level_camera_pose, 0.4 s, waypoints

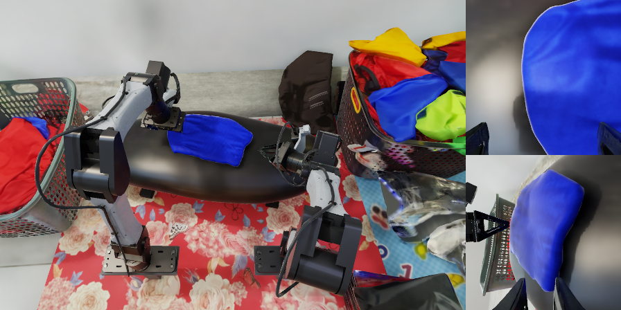R 94 702 464, -76 33 56, 45 89 10, 21. L -204 719 566, 4 97 24, 98 0 -17, 77. Camera 1046, 0 84 54, 100 0 0
R524676366424533556545589510021 L449680391504597524598500483077

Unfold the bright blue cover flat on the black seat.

R524676366424533556545589510022 L447673396508594533597500477078
